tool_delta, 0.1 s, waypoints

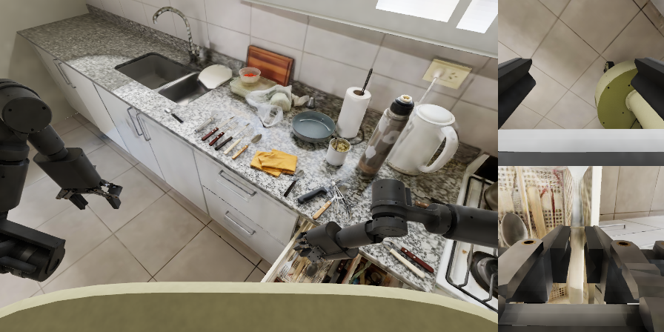R 160 721 295, -31 92 25, -70 -40 59, 12. L -409 564 352, 1 100 -2, 100 -1 2, 78. Base. Camera 688, 0 75 66, 100 0 0

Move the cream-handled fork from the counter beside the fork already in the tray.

R499486513500500497488 L500500500 B500500499
